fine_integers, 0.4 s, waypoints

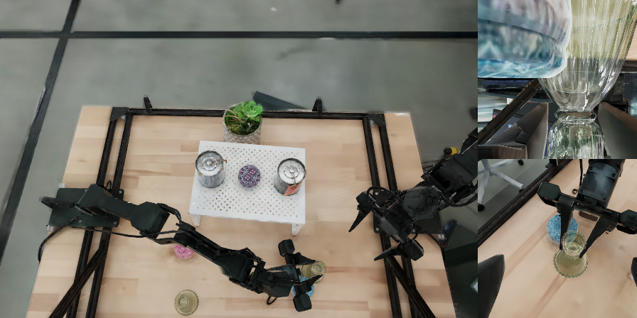R -137 -286 237, -46 58 -68, 79 61 -1, 79. L -180 -201 65, 23 -91 -34, 97 25 -1, 31. Camera -305 20 1041, 43 1 -90, 2 -100 0
-13700,-28558,23673,-10486,-21098,-4433,7927,-18012,-20096,6492,12312,15984,-8798,3127

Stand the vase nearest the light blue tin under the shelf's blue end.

-13711,-28566,23689,-10474,-21100,-4428,7980,-17685,-19887,7740,12147,16063,-8591,35
